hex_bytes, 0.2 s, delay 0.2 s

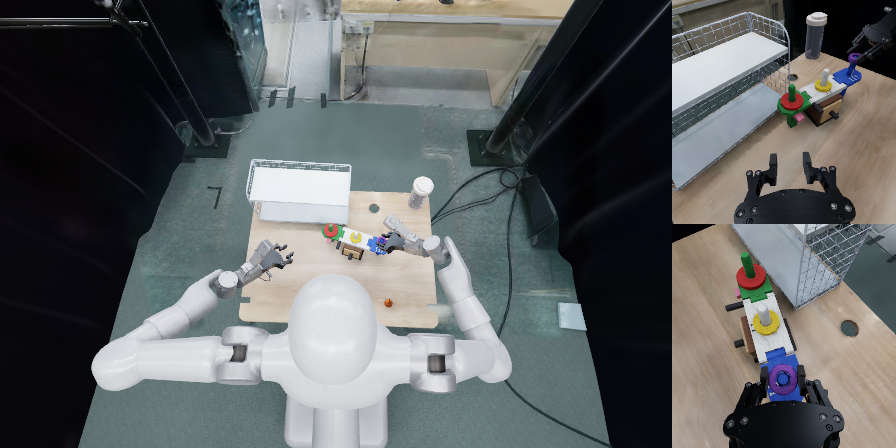R 171 1239 444, -58 71 39, 56 0 83, 35. L -188 1199 386, 64 47 60, 68 0 -73, 31. Camera 1415, -1 92 38, 100 1 0

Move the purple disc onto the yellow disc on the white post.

9557659D6800800800FFF8008008008008008008D2
